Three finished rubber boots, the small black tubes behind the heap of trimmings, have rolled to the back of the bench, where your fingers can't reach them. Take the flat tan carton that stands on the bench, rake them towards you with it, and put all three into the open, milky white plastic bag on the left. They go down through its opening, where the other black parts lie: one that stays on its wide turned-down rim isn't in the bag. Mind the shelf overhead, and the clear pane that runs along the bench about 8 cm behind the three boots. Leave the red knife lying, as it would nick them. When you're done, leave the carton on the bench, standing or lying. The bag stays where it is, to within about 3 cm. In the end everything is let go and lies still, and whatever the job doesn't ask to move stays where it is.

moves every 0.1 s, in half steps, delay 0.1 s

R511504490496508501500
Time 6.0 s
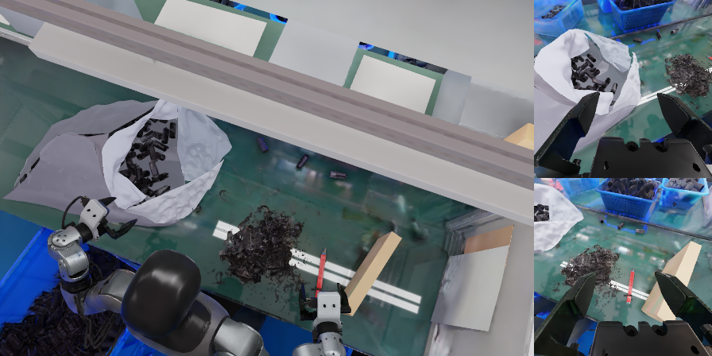C573 R531739253498558582600502501082e509737193 L403741302556556561572503431082e382742243

R520510483494518501500
R538516468488532502500
R552520456484544500500
R559524449480550503500e499478478
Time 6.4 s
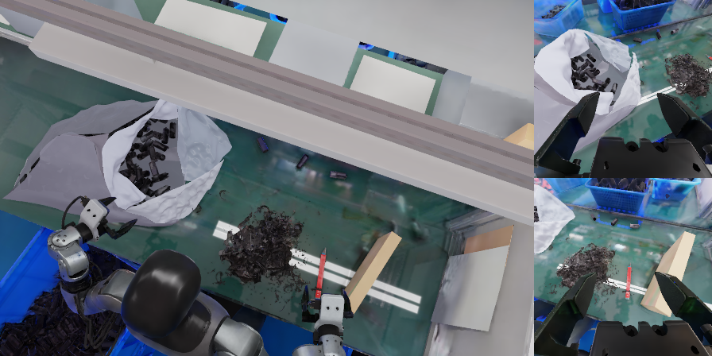C573 R534741250506561579599504489082e508737192 L403741302556556561572503431082e382742243

R563526448480552503500e502480484
R555536449482548505500
R555542449482548505500
R546542455482540505500
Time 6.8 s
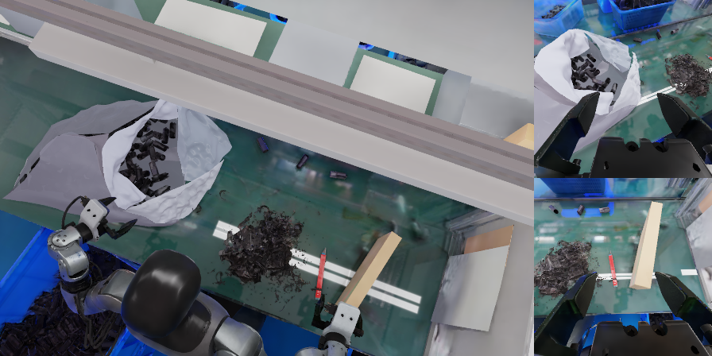C573 R545747242527570566592503460082e508734189 L403741302556556561572503431082e382742243

R541534462486534502500
R525518478492520499500
R512506488496510499500
R505500495
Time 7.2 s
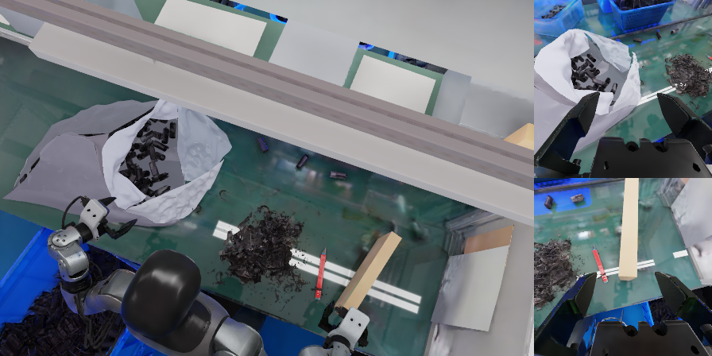C573 R550752237535575556583502445082e508735190 L403741302556556561572503431082e382742243

R505498495
R506498497
R506496497
R504496497
R504496497
R504496497
R506496497
R506496497
R504496497
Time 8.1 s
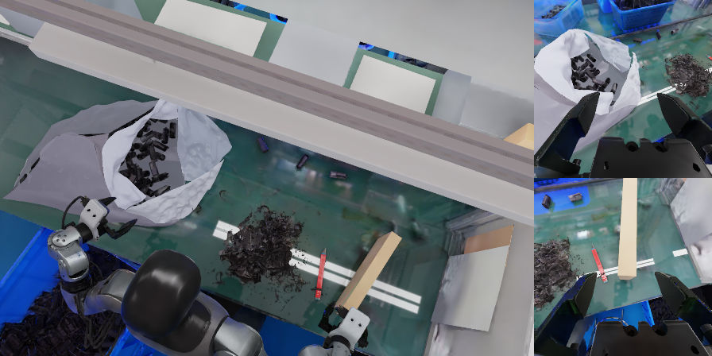C573 R551753237535575556583502444082e508735190 L403741302556556561572503431082e382742243

R504496497
R509510505496502499500
R514524512494504499500
R521548521490506501489
R528562526488506504489
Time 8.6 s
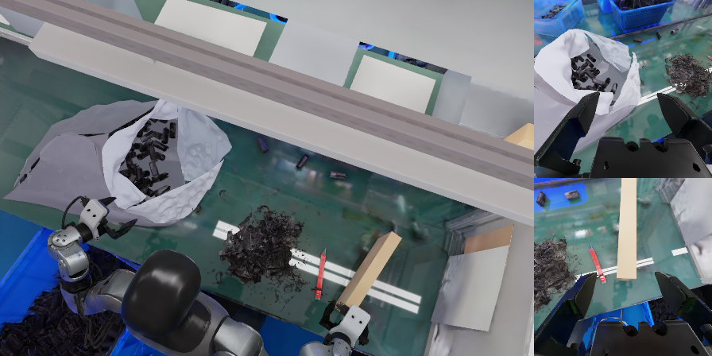C573 R552756238536576553582501443080e509737192 L403741302556556561572503431082e382742243

R528564528490504503485
R526560524492504501490
R519544519496502501489
R517532516496500499493
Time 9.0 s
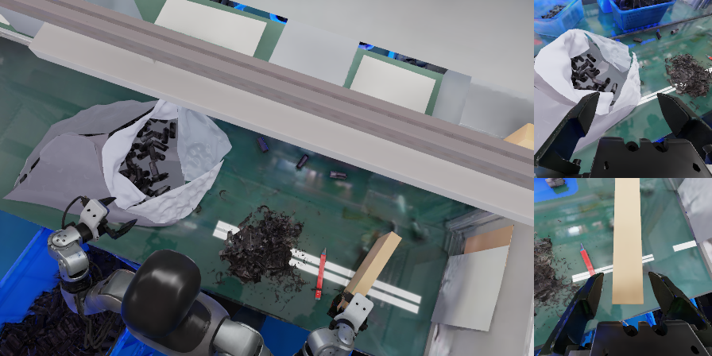C573 R556766243536580549580501441061e510740198 L403741302556556561572503431082e382742243

R511514508498500498460
R505506503500500498460
R502498502500500498460
R502498502500500498468
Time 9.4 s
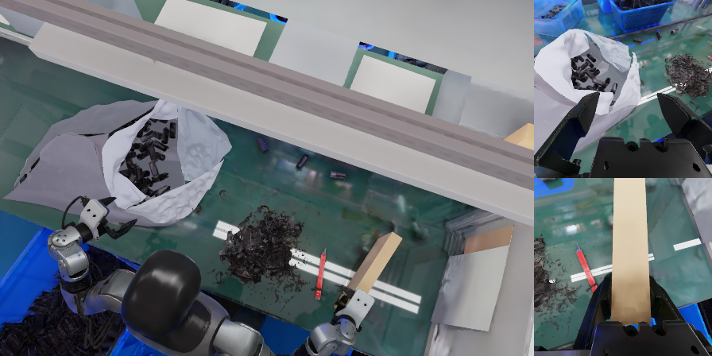C573 R558769245535580548580500441033e510741200 L403741302556556561572503431082e382742243

R502498500500500498468
R502498500500500498468
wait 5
R502484502
R502468502
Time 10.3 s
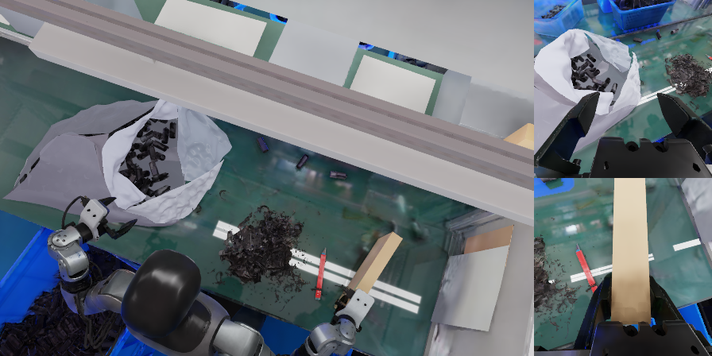C573 R558769245536580548580500441032e511741200 L403741302556556561572503431082e382742243

R519458519502488490490
R534454541505476481490
R541468571504466475490
R538482589502464475490
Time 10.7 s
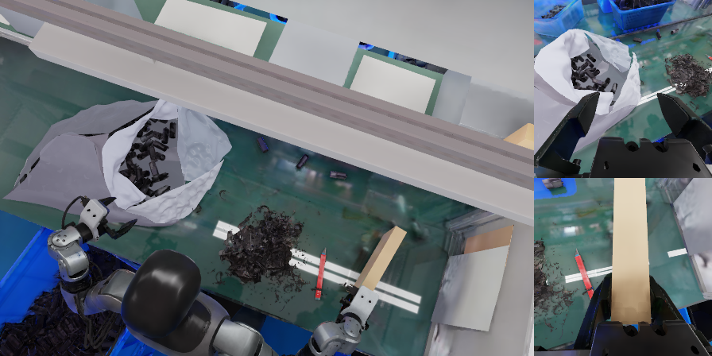C573 R562763248538578550584493447032e514738201 L403741302556556561572503431082e382742243

R526492605498464474490
R521496610492468471490
R509502614487472470490
R503506615487474470490
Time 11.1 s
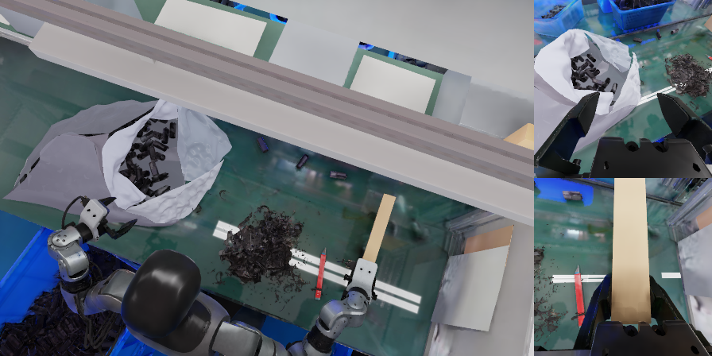C573 R565762267538573557591479465032e520737210 L403741302556556561572503431082e382742243

R496506612485474470490
R493506612485474470490
R486510611485476470490
R484516610485476470490
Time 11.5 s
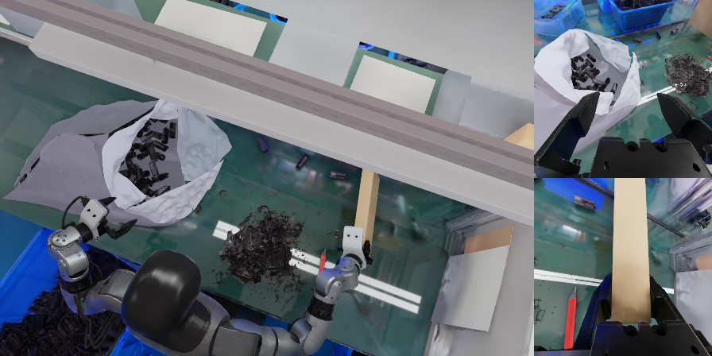C573 R564764287541571558591462482032e522736223 L403741302556556561572503431082e382742243

R483518589488480473490
R488516567491484477490
R495504537496492486490
R501490522501496492490
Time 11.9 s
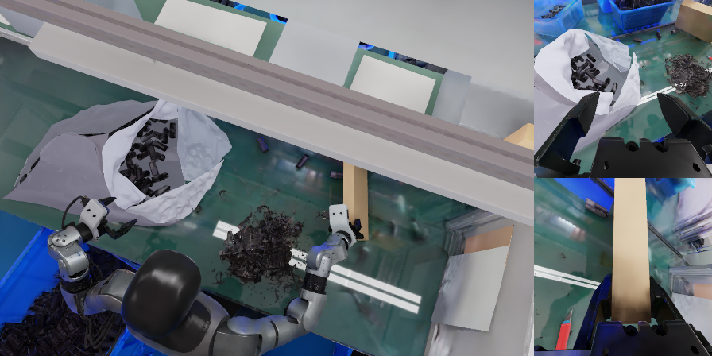C573 R560770300544570557586450496032e521736234 L403741302556556561572503431082e382742243

R502484514
R502482514
R502482514
R502482514
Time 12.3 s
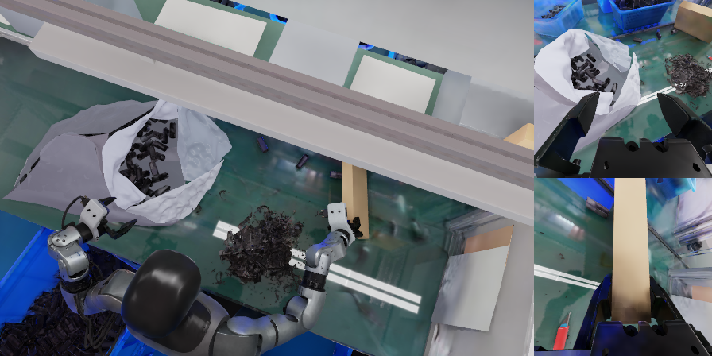C573 R560770301544570556585448497032e520736235 L403741302556556561572503431082e382742243

R502482512
R502482512
R502482514
R502482512
R502482512
R502482514
R502482512
R494490515
R489496518
R463498526
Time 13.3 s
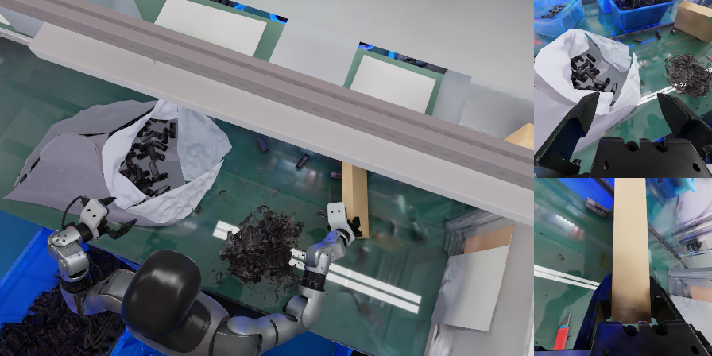C573 R560771301545569556585448497032e520736236 L403741302556556561572503431082e382742243

R440500531
R420496536
R416494535
R414494535500494502490
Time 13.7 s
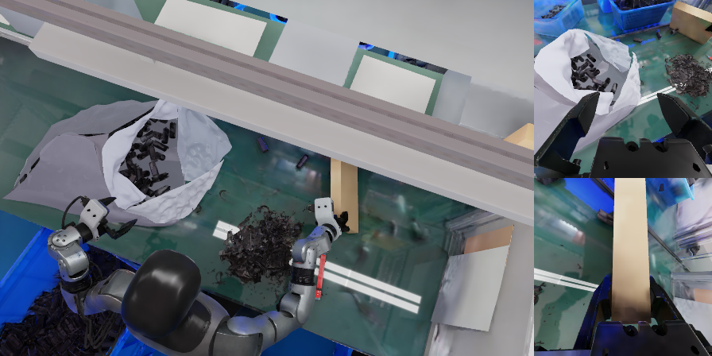C573 R550772306546568557584446495032e516739238 L403741302556556561572503431082e382742243

R412494535500490502490
R410494536500486502490
R406494536500484502490
R410494536500474502490
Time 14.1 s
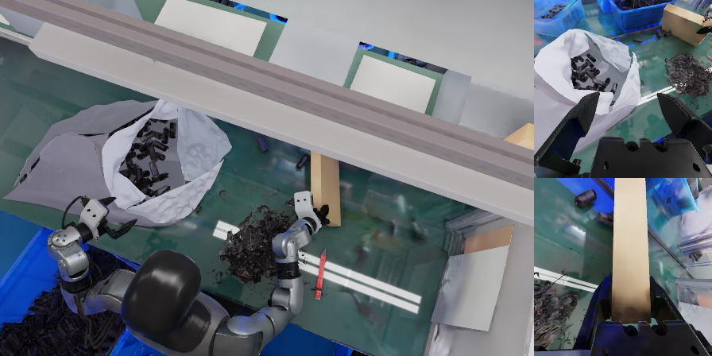C573 R536771311544568559584446499032e511742242 L403741302556556561572503431082e382742243

R414494535500466502490
R424492536500462502490
R429494537500458502490
R438494546500458502490
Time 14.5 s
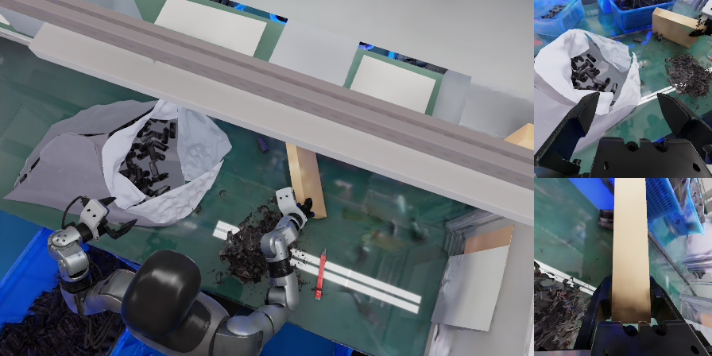C573 R525771315534568565583446513032e510742244 L403741302556556561572503431082e382742243

R439494554501458504490
R440496561499456506490
R441496563499454506490
R447498550499456506490
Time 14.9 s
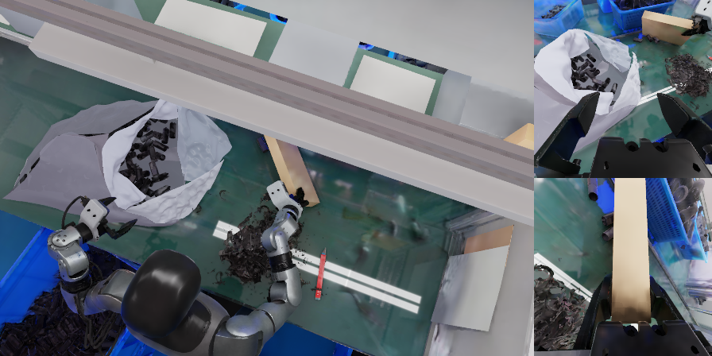C573 R518771323520567571577445531032e511739246 L403741302556556561572503431082e382742243

R447500536499456506490
R450498518499456506490
R446498506499454508490
R450496487497454509490
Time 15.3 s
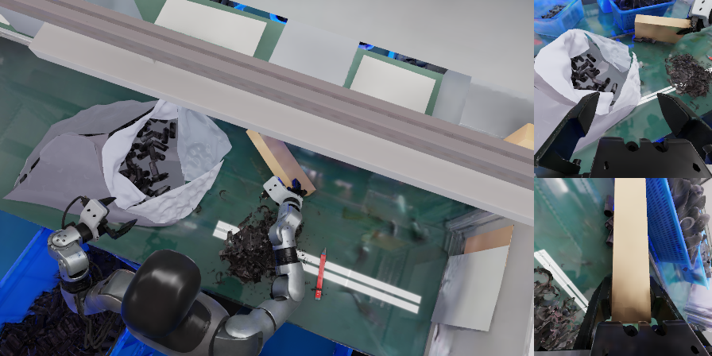C573 R514771328505567574568444546032e513736248 L403741302556556561572503431082e382742243

R454498475497454509490
R460498463494454511490
R462498459492454513490
R467498456490456514490
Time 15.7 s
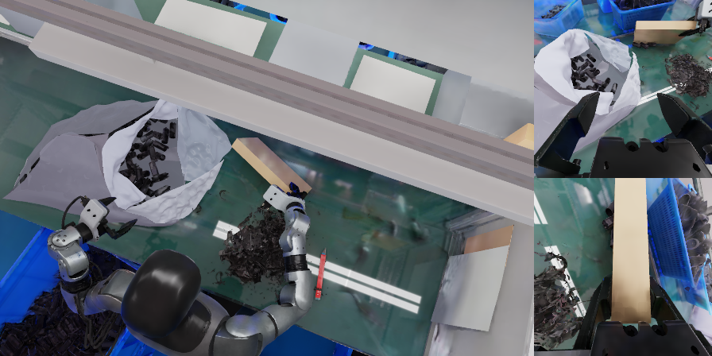C573 R512771323488568573556444561032e517735243 L403741302556556561572503431082e382742243

R473496454488458514490
R476498451490458512490
R480498448489458510490
R481498454493466507490
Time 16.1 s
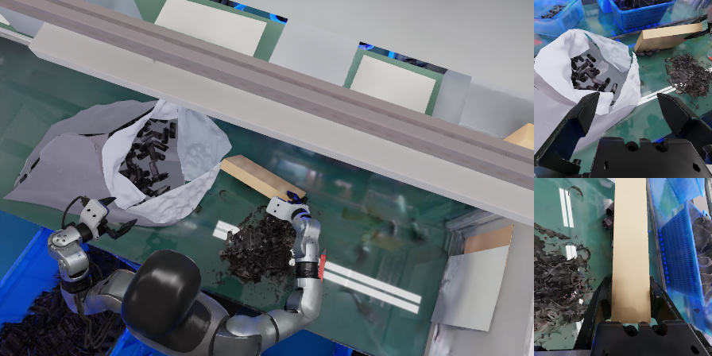C573 R510770315469570565542449575032e521733239 L403741302556556561572503431082e382742243

R484500462495472507490
R490486487493482507490
R497474509491490505490
R518460526489508510490
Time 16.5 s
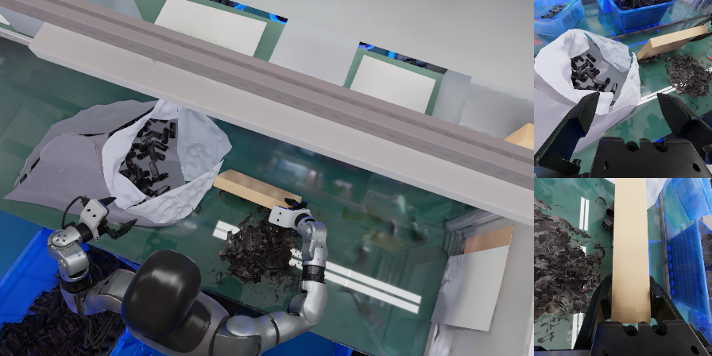C573 R508770310459571557532453582032e522731238 L403741302556556561572503431082e382742243

R534448535490522516490
R548454525489542522490
R554460512492554526490
R555468500490558528490
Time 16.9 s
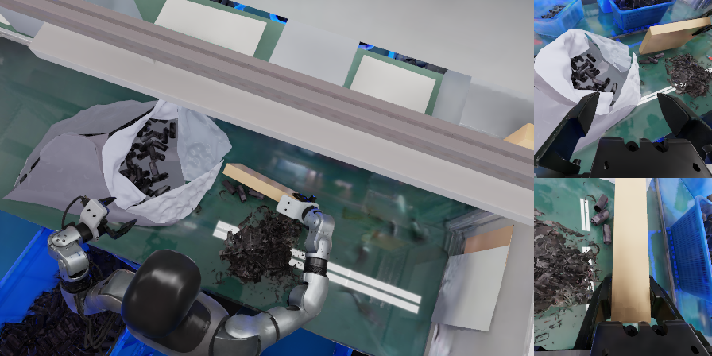C573 R515767312463575555547464581032e522729242 L403741302556556561572503431082e382742243

R555466500492560527490
R552466496494560525490
R553468492491560524490
R551470488491560524490
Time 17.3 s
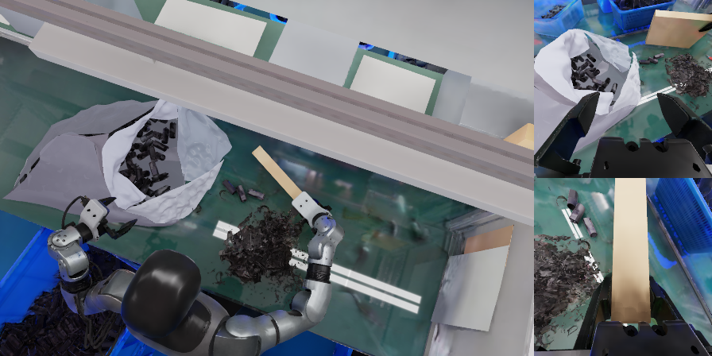C573 R525766310474577559577479561032e524729239 L403741302556556561572503431082e382742243

R550472484491560524490
R548474481491560524490
R545476479491560522490
R532482485494546517490
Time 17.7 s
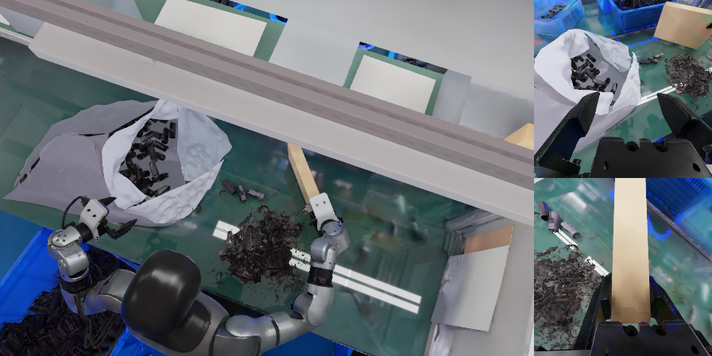C573 R535765305488580559595493529032e524728237 L403741302556556561572503431082e382742243

R519488493498530512490
R505486505503512508490
R500484510505504505490
R498482512507502503490
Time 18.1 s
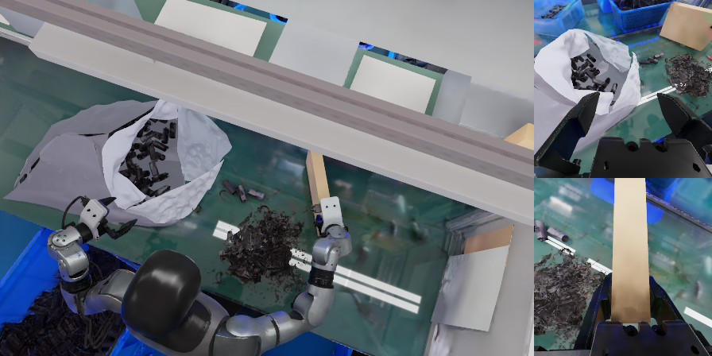C573 R539765302494582556599499512032e524728237 L403741302556556561572503431082e382742243

R496482513507500503490
R496480515509500503490
R494480513509498503490
R494480515509498503490
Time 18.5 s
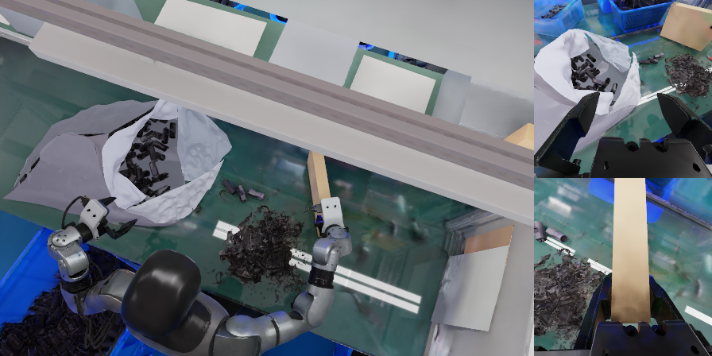C573 R539766302495582556599499511032e524728237 L403741302556556561572503431082e382742243

R494478515507498503490
R494478515507498503490
R494480515507498503490
R494480515507498503490
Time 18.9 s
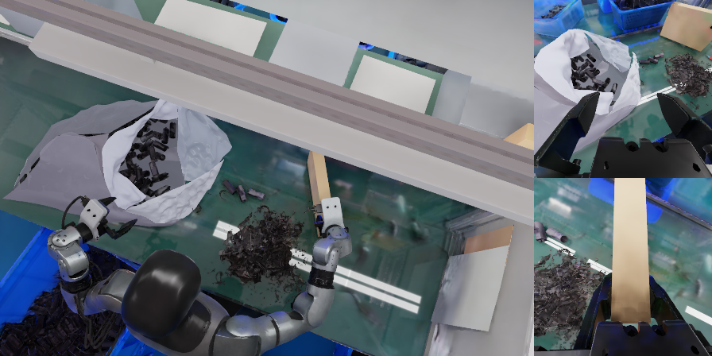C573 R539766302494582557599500510032e524729237 L403741302556556561572503431082e382742243

R494480515508498501490
R494478515508498501490
R494478515509496503490
R496478515507498503490
R496480515507498503490
R496478515506498501490
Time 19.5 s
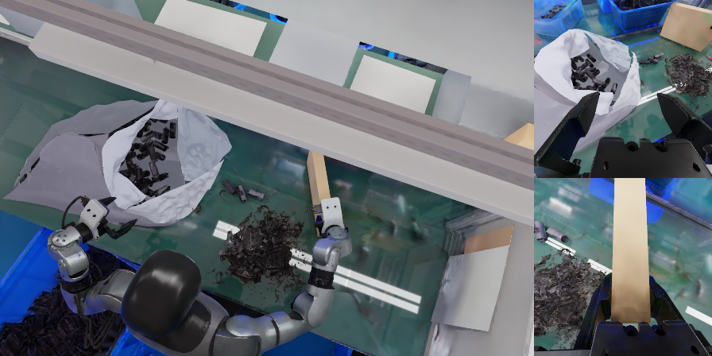C573 R539766302494582557599500511032e524729237 L403741302556556561572503431082e382742243

R496478515506498501490
R496478515506498501490
R494492517509498503490 L522512513500506500500
R495506521510498502490 L542524526500512500500
R495510523510498502490 L582542546498524500500
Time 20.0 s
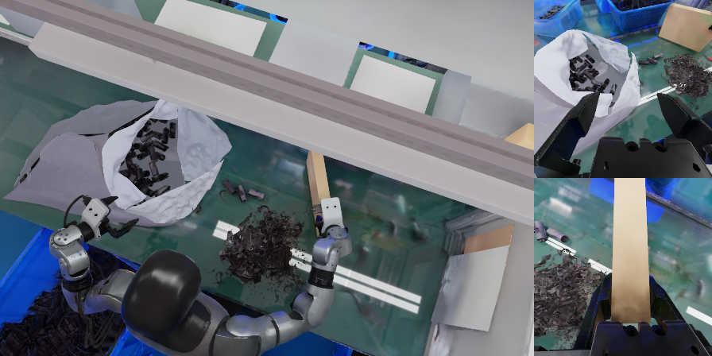C573 R538767303493582557599500511032e524729237 L405742303558556560571502429082e383742245

R497506521510498502490 L608554557498532500500
R498500514506498501508 L624560560496532503500e521514574
R500494510 L630562555495532505500e528508577
R499494508504500501515 L638560544493532505500
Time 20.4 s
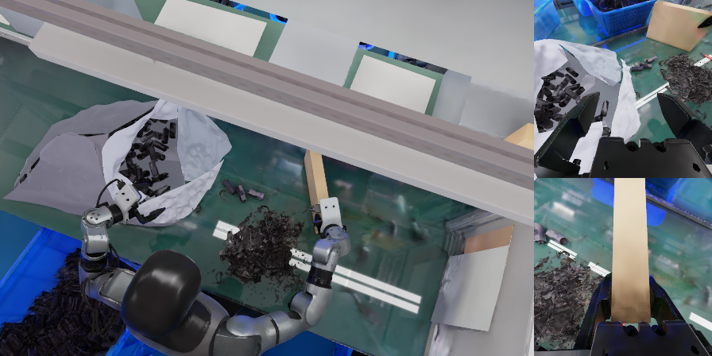C573 R538769304492580560599501512033e523731238 L424751314567556550559502419082e387746256

R499494508502500502515 L640558542493530507500
R497490509502500502527 L641560534494528511500
R497488509504500501520 L638564530494526511500
R498476502504500499517 L639568522494526513500
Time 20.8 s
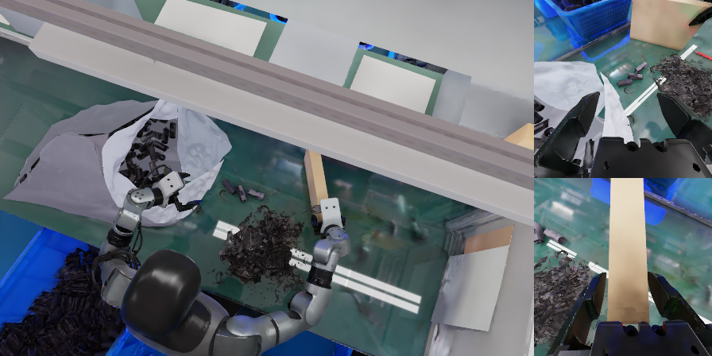C573 R538770304492580560599501512060e523731237 L449759321573558535543500410082e397747271

R499466496504498499508 L636568520494524515500
R501446478504500501513 L634566514496522517492
R501434464505500503510 L629564511498520516492
R501420449507498505505 L602552507500516514488
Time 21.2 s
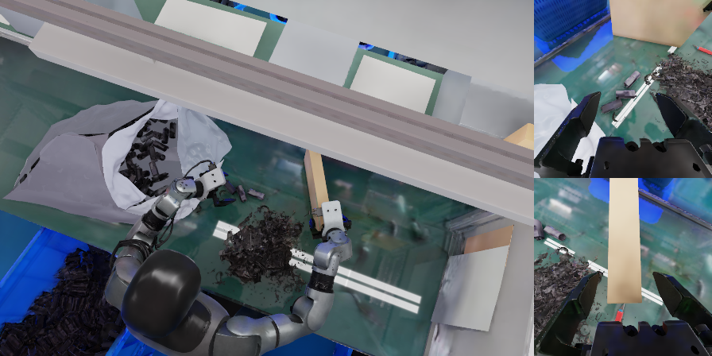C573 R540766300494581559599499511078e525730234 L474771324573565521529498404077e413747281

R499414441507498505500 L576538505502512512492
R499422450507498503500 L541516506503508506500
R495434464507498505500 L521498507504504501500
R494456487507498505500 L511486506506502499500
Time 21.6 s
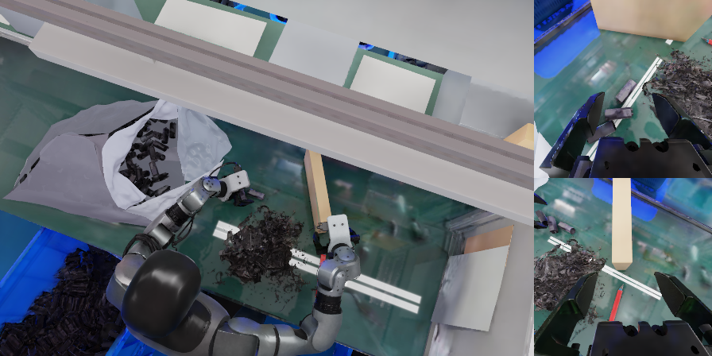C573 R541755289494581559599499511081e528726225 L485779324570570515524498403068e424745284

R496474499507498503500 L513480506508504497500
R495484505507498503500 L515478504508504497500
R497486505 L515478504506504497500
R497484507 L513478506506502497500
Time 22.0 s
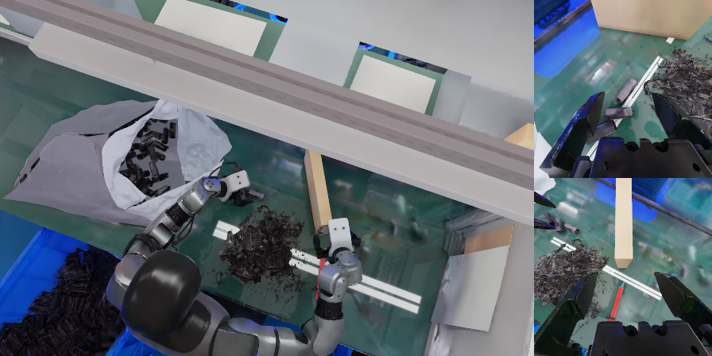C573 R541753287493580560599500512081e529724222 L485780324569570516524498403068e424745284

R497486507 L513480504506502497500
R499486506 L513480506506502497500
R499486506 L513480506505504495500
R499488506 L513480504505504495500
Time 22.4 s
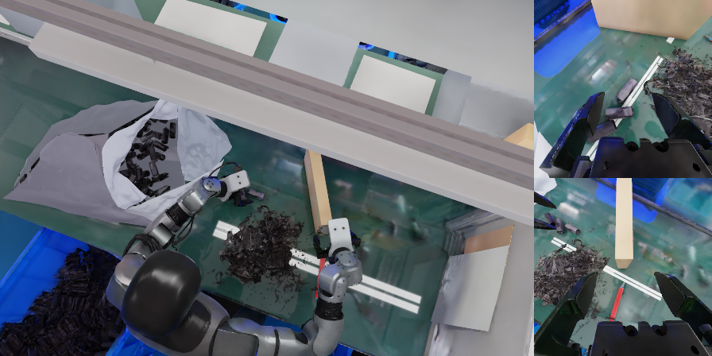C573 R541752287493580560599500512081e529724222 L485780324569571516524498403068e424745284

R499488506 L515478506507504495500
R499488506 L513478504506502497500
R499488506 L513478506506502497500
R499488506 L513480504506502497500
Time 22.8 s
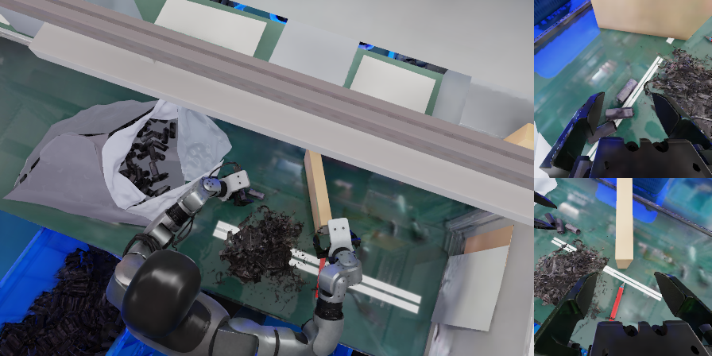C573 R541752287493580560599500512081e529724222 L485780324569570516524498403068e424745284

R499488506 L513480504506502497500
R499488506 L513480504506502497500
R499488506 L520492509507504495500
R499488504 L526506512511506494500
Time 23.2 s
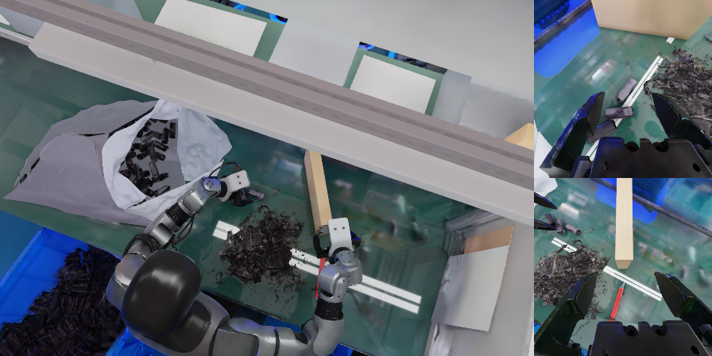C573 R541752287492579560599500512081e529724222 L485780324569571516524498403068e425744284

R500492502 L526528514507506507500
R500496502 L524540513503504522500
R500496500 L520544509501502522500
L511544508502502514500
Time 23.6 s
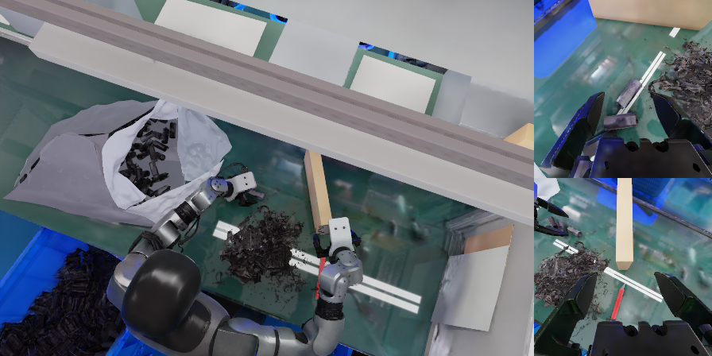C573 R540751288492579561599501512081e529724223 L488787325565575515523500403068e430743284

L507530509505502505500
L512514510506504499500
L514496510506504497482
L513490508506504497482
